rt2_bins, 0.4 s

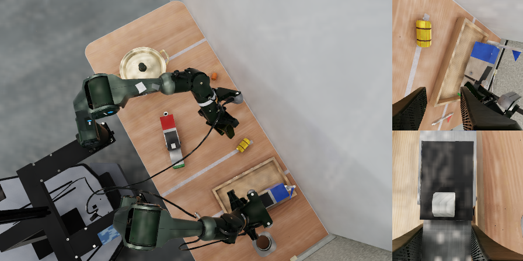R 339 -336 55, 44 -1 -90, -3 -100 -1, 42. L 391 -86 160, 14 -70 -70, 32 -64 70, 35. Camera 213 -201 1102, 10 18 -98, 87 -49 0

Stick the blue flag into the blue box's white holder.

0 128 128 122 128 128 128 255 128 128 128 128 128 128 163
